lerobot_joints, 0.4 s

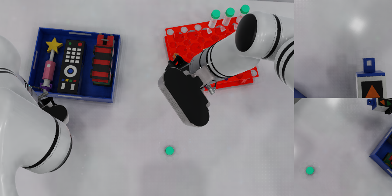R joints 118 84 -46 67 27 38 -131, 412 -28 192, 14 30 -94, 79 55 29, 27. L joints -96 -107 101 -58 103 58 6, 367 275 61, -2 -1 -100, -55 84 0, 38. Camera 172 31 932, 27 0 -96, 0 -100 0
{"right_j1.pos": 118.3, "right_j2.pos": 84.1, "right_j3.pos": -45.6, "right_j4.pos": 67.5, "right_j5.pos": 27.3, "right_j6.pos": 38.2, "right_j7.pos": -130.9, "right_grip.pos": 42, "left_j1.pos": -96.1, "left_j2.pos": -107.1, "left_j3.pos": 100.7, "left_j4.pos": -58.3, "left_j5.pos": 103.4, "left_j6.pos": 57.9, "left_j7.pos": 5.5, "left_grip.pos": 60}

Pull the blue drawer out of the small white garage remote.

{"right_j1.pos": 124.3, "right_j2.pos": 82.1, "right_j3.pos": -39.7, "right_j4.pos": 72.6, "right_j5.pos": 16.4, "right_j6.pos": 36.7, "right_j7.pos": -165.9, "right_grip.pos": 45, "left_j1.pos": -102.1, "left_j2.pos": -105.5, "left_j3.pos": 100.8, "left_j4.pos": -58.6, "left_j5.pos": 104.4, "left_j6.pos": 65.8, "left_j7.pos": -8.1, "left_grip.pos": 0}
